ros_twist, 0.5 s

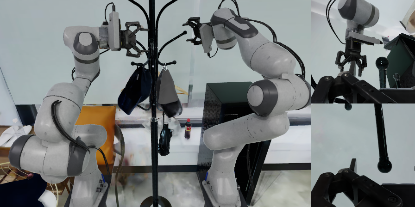R 439 -184 1527, 62 76 -17, -13 32 94, 88. L 168 14 1535, 27 -96 -11, -35 1 -94, 87. Camera -749 -8 1703, 88 0 -47, -1 -100 -1

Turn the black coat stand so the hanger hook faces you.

right_twist: {linear: {x: 0.019, y: 0.012, z: -0.002}, angular: {x: 0.00, y: 0.00, z: 0.00}}
right_gripper: {position: 0.047}
left_twist: {linear: {x: 0.011, y: -0.041, z: -0.003}, angular: {x: 0.00, y: 0.00, z: 0.00}}
left_gripper: {position: 0.048}
